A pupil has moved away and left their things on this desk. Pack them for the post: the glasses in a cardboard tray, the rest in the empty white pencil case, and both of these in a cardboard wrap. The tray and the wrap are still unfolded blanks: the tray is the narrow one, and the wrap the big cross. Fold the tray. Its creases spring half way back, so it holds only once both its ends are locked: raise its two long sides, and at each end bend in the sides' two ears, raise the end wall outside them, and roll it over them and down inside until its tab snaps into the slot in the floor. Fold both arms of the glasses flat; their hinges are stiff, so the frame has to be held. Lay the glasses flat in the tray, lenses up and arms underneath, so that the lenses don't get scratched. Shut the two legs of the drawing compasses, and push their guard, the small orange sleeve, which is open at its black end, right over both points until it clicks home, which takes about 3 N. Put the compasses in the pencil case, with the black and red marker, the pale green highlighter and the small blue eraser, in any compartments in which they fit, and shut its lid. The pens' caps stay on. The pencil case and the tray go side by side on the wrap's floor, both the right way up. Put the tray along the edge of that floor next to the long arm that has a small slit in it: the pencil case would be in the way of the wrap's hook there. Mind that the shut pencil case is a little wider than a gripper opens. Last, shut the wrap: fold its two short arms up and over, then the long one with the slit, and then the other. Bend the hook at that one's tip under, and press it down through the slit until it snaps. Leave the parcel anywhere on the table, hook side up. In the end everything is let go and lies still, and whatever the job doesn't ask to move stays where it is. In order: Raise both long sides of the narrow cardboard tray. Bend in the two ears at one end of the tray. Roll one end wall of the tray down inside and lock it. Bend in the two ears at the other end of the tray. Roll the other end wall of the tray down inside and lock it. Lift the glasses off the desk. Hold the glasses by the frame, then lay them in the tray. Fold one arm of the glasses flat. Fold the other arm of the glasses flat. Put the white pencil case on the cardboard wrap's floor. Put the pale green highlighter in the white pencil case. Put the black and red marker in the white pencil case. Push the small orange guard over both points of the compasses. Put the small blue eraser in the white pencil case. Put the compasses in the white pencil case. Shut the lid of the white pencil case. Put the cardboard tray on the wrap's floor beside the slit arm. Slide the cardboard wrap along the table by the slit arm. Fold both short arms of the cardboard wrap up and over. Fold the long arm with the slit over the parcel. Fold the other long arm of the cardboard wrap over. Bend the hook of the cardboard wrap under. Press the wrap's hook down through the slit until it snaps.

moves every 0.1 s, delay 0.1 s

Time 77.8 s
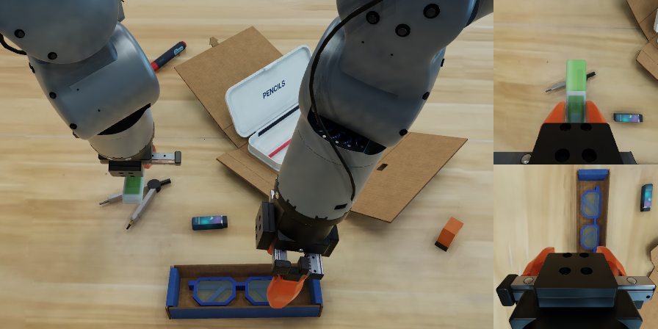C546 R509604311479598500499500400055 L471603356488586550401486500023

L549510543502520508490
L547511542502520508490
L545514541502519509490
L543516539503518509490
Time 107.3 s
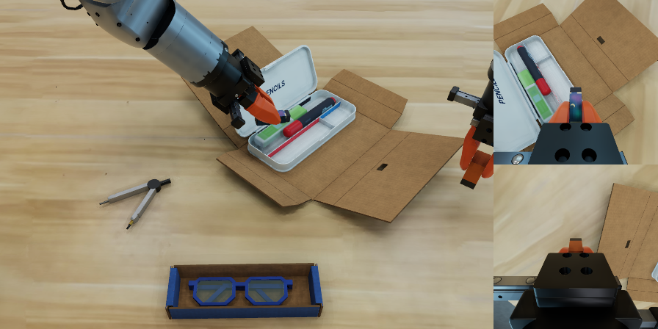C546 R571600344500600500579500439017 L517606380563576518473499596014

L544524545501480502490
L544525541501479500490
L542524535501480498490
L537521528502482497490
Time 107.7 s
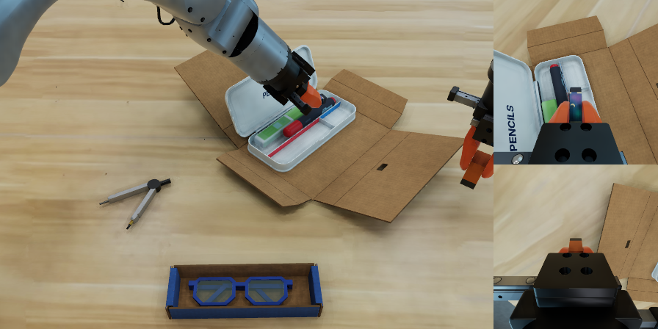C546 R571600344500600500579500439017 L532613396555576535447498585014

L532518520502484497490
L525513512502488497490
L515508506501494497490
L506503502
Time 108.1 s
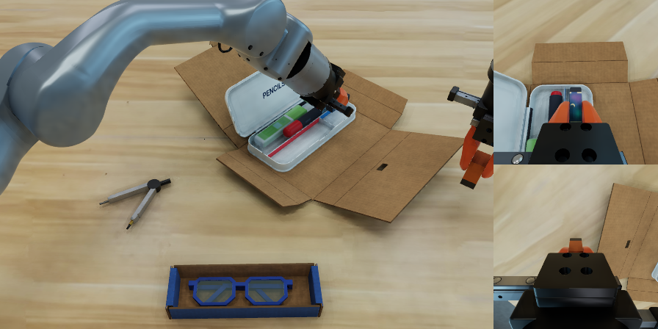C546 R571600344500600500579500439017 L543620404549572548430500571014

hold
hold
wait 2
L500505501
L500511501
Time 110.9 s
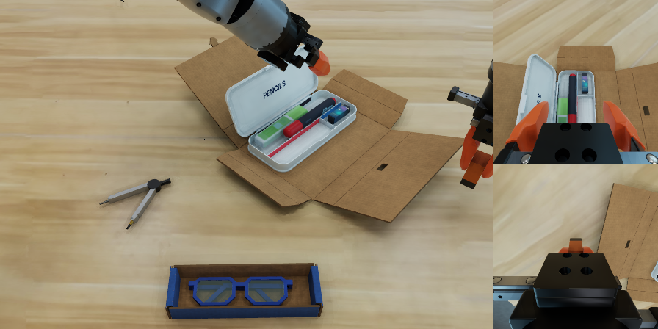C546 R571600344500600500579500439017 L522589392549572549429500571063

L480471492
L493489499
hold
hold
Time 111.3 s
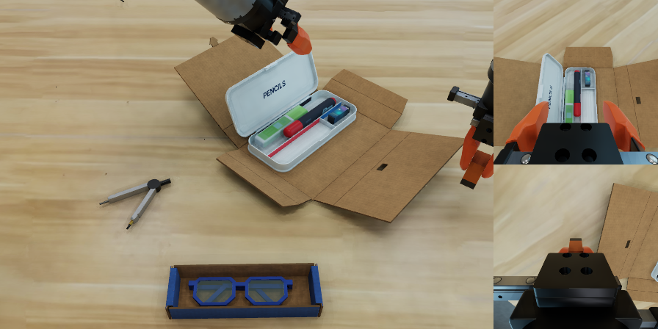C546 R571600344500600500579500439017 L517582390549572549429500571063

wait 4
L498501500499500501500
L492508499
L483516498499500502500
L472524495497499504500
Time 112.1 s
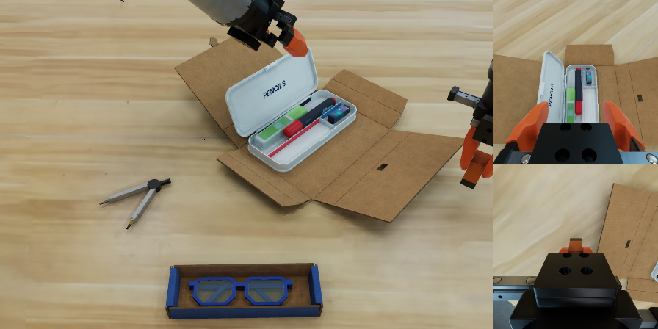C546 R571600344500600500579500439017 L513585389548573548430499571063

L466528493496499504500
L460533489496499505500
L454537484496498505500
L451538478495498505500
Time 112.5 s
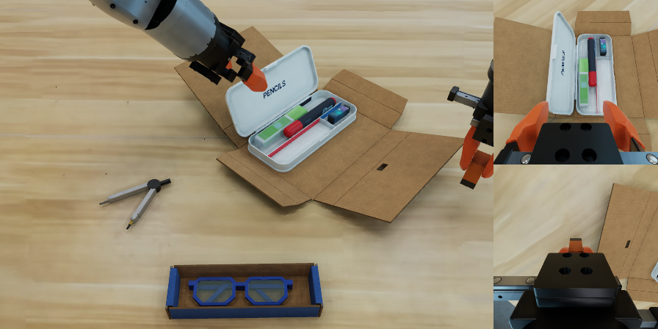C546 R571600344500600500579500439017 L497599385542579545429498570063

L449538473494498505500
L450535470495499504500
L452533467495499504500
L456530466495498504500
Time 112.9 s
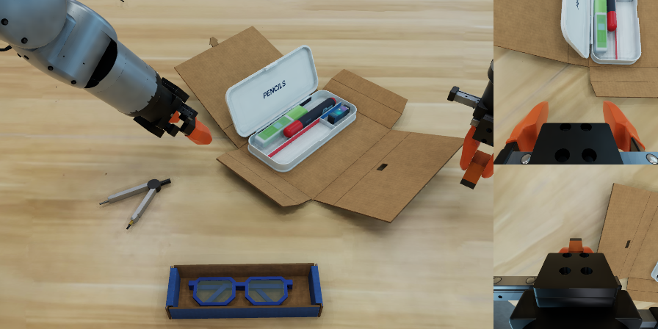C546 R571600344500600500579500439017 L479612374537584540428499569063

L462525468495499503500
L469520472496499503500
L476514479497499502500
L486508487
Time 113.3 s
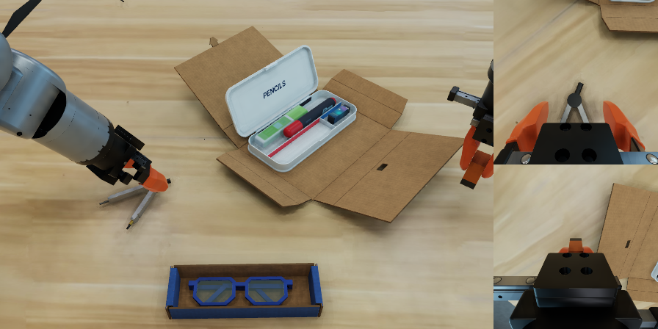C546 R571600344500600500579500439017 L464623361532588535427500568063

L494503495
hold
hold
hold
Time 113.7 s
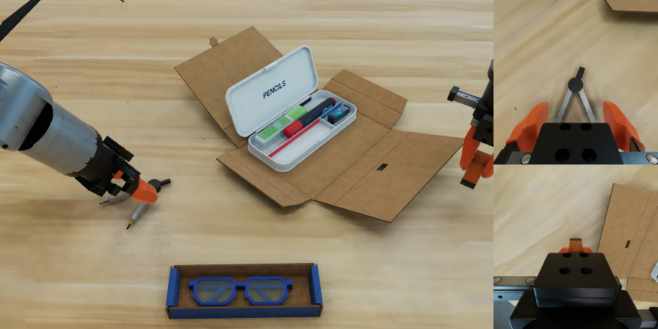C546 R571600344500600500579500439017 L462624360532588534427500568063

hold
L500503501
L500506501
L500509499
L500510499
L500509499
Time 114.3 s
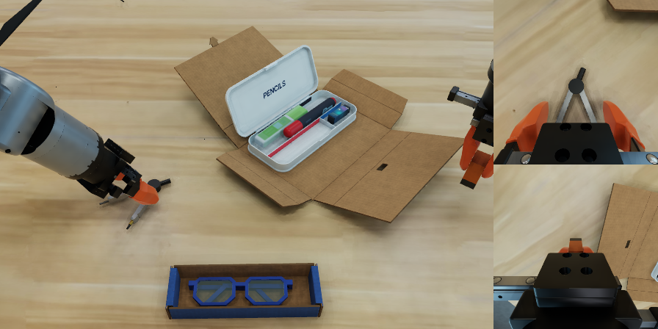C546 R571600344500600500579500439017 L462626360532588535427500568063

L500507499
L500506499
L500506499
L500504499500500501460
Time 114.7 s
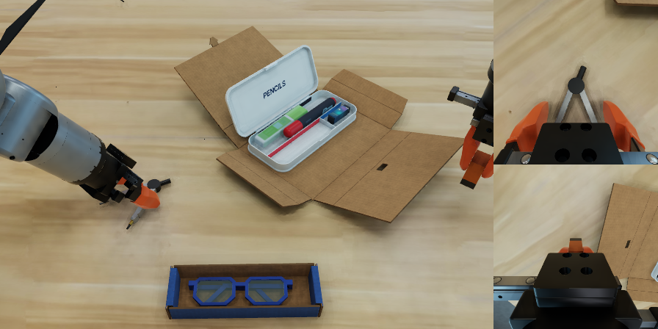C546 R571600344500600500579500439017 L462628360532588535427500568063

L500502499500500501460
L501502499499500500460
L500502499499500500470
L500501499500500500483
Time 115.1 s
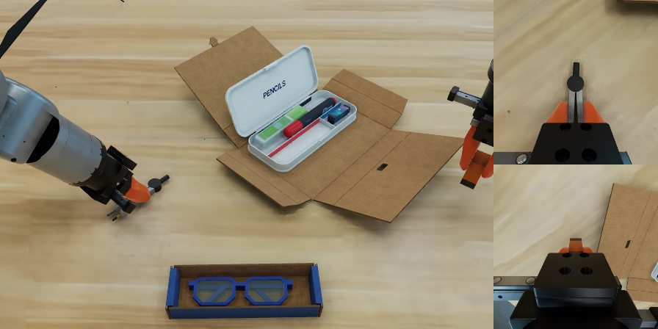C546 R571600344500600500579500439017 L462628360532588535427500568014

L500501499500500500487
L500501499499500500487
L500501499499500500487
L500491500
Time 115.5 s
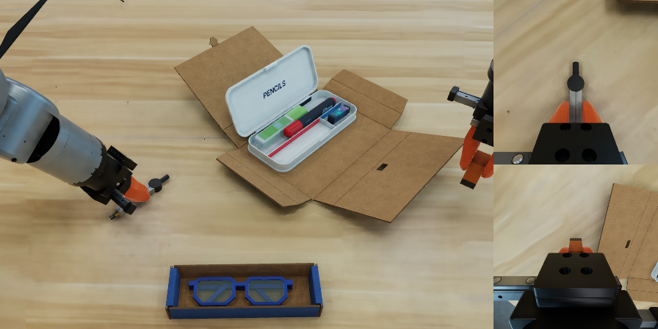C546 R571600344500600500579500439017 L462628360532588534427500568014

L500481500
L501482503
L501491503
L500497501
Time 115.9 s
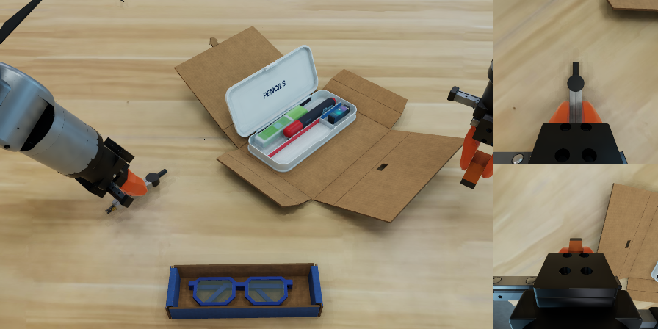C546 R571600344500600500579500439017 L462624359531589534427500568014

L501498501
L501498501
L500498501
L500498501
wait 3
R498498500502501501490 L505496501500498500490
R495496499503502501490 L510493501499497499490
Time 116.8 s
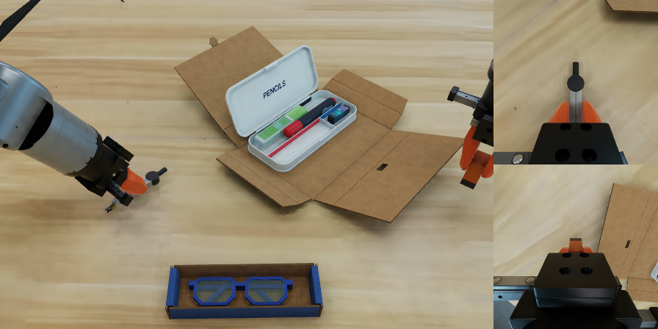C546 R571600344499600501579501438017 L462623360531589534426500567014

R493495498504501501490 L515492500498498499490
R493496499504501501490 L514492499498498499490
R494495498504501501490 L514492500499498499490
R494495499504501501490 L513493499498498499490
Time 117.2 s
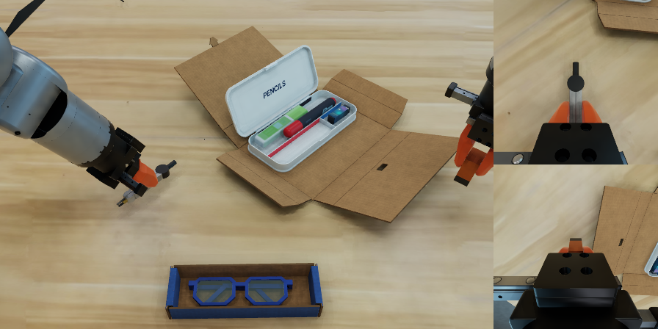C546 R569598344498600507577506437017 L468620360531589533423503564014

R493495499504502501490 L514493499498497499490
R493496498504502501490 L514493500498497499490
R496497498 L509496499
R496497499503500500490 L509496500499499500490
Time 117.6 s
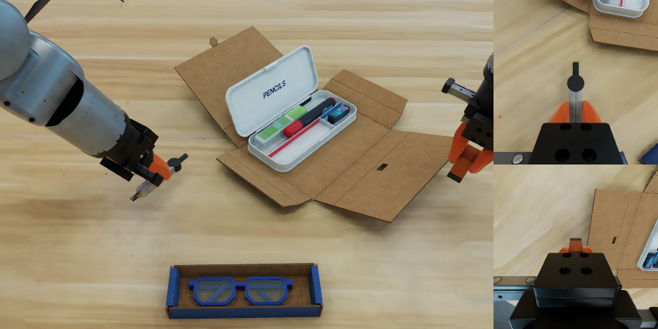C546 R566596343497599512576510436017 L472617360532589532421506561014

R495496499504501501490 L511495499498498500490
R493496498504501501490 L514493500498498499490
R494496498504502501490 L513494499498497499490
R493496498504502501490 L514494499498497499490
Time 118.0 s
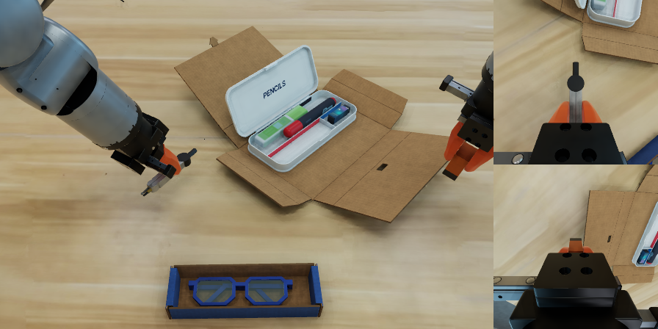C546 R564595343496599517574514435017 L476614360531590531419508558014

R493495498504501501490 L514494499498498499490
R493495499504501501490 L513493500498498499490
R493495499504501501490 L513493500498497499490
R496497499 L509496499
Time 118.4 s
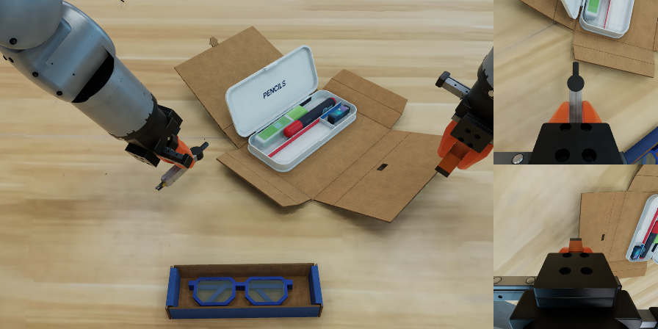C546 R561593343495597523573519434017 L481611360532590530417512554014

R495498498503501500490 L510498499499499500490
R494497499504502501490 L512497499498497500490
R492496498505501501490 L515496499497497499490
R493496498505501501490 L515496499497497499490
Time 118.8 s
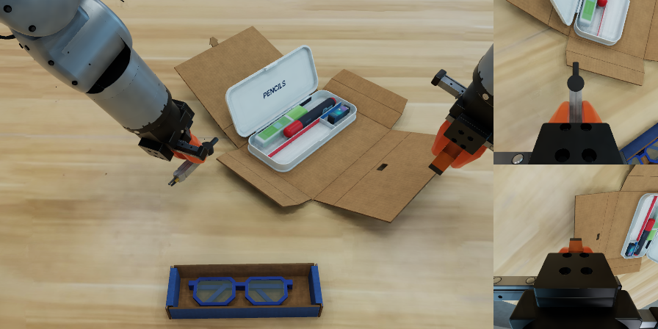C546 R559592343495596528571523433017 L485609360531590529415514550014

R492497497504501501490 L515496499498497499490
R492497498504502501490 L515496499498497499490
R492497498504501501490 L515496499497497499490
R494497498503501501490 L511497500
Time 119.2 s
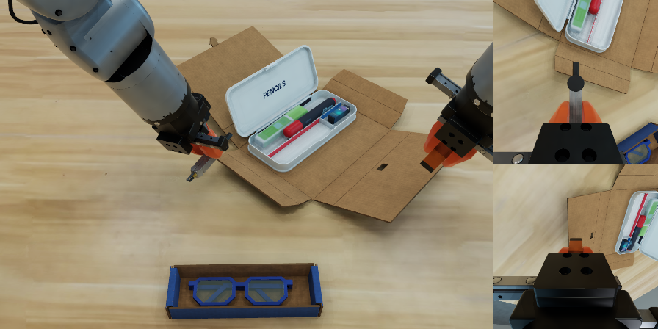C546 R556590342495594535569529433017 L491606360532591527412517544014

R495498498504501501490 L512499499498497499490
R494499499505501501490 L514500498497495499490
R494500498505502501490 L516501499497496499490
R494499498505502501490 L516501499497496498490
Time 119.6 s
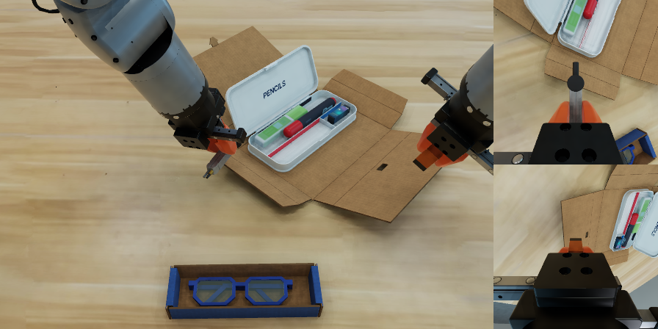C546 R554590342494591541566534433017 L496606360532591526410521539014

R493499498505501501490 L516501499496496498490
R493499498505502501490 L516500498496496499490
R495500498504501501490 L512501499498497499490
R495500498504501501490 L512501499498497499490
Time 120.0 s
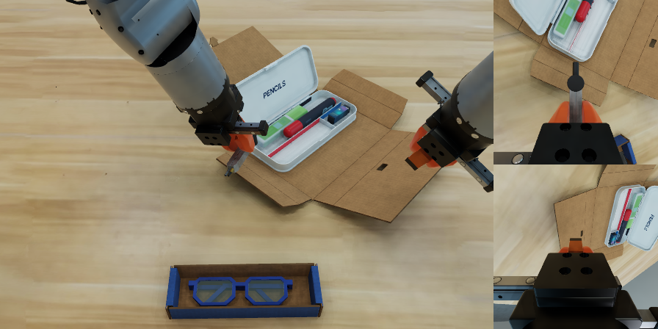C546 R552590341494588547564539434017 L501605359533591524409524532014

R495501498504502501490 L513501499497495499490
R494501498505501501490 L516501499496496499490
R494501498505501501490 L516501499496496499490
R494501498505502501490 L516501499497495498490
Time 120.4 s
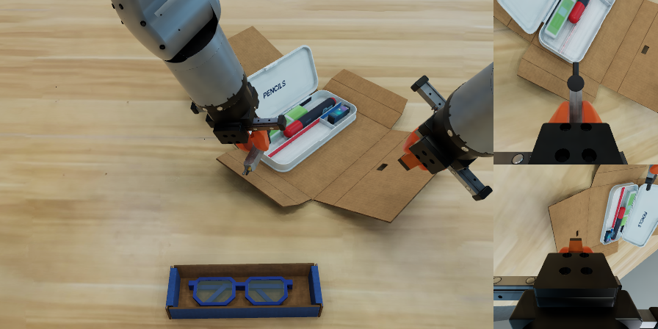C546 R549590341494584553562545436017 L507605360533592522407528524014

R494501498505502501490 L516501498497496498490
R495501498503501501490 L512501498497497499490
R495501498503501501490 L512501499497497499490
R495501499505502501490 L514501498497496499490
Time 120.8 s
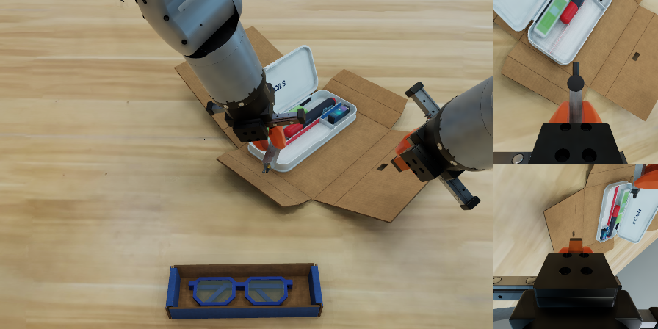C546 R547590341494581559559550437017 L512604359534592520406531517014

R494503498505501501490 L516502498497496499490
R494504498505501501490 L516502498497496499490
R494503498505502501490 L516501499497495498490
R494503497504502500490 L516501498496495498490
